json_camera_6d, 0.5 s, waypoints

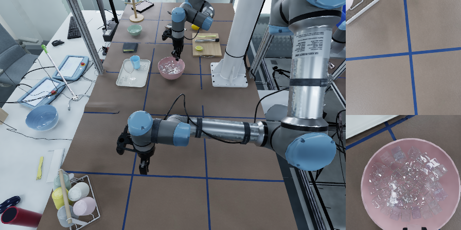R 34 -394 1305, 2 57 82, 49 -72 49, 22. L -107 202 822, -2 59 81, 12 -80 58, 88. Camera 1017, -1 -58 -82
{"right": {"position": [0.034, -0.394, 1.305], "rotation": [-0.873, -0.392, 0.290, 0.487, -0.721, 0.493], "gripper": 0.022}, "left": {"position": [-0.107, 0.202, 0.822], "rotation": [-0.993, -0.108, 0.055, 0.120, -0.803, 0.583], "gripper": 0.088}}

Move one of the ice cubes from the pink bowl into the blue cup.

{"right": {"position": [-0.154, -0.398, 1.356], "rotation": [-0.944, -0.265, 0.199, 0.331, -0.781, 0.530], "gripper": 0.000}, "left": {"position": [-0.107, 0.202, 0.822], "rotation": [-0.993, -0.108, 0.055, 0.120, -0.803, 0.583], "gripper": 0.088}}
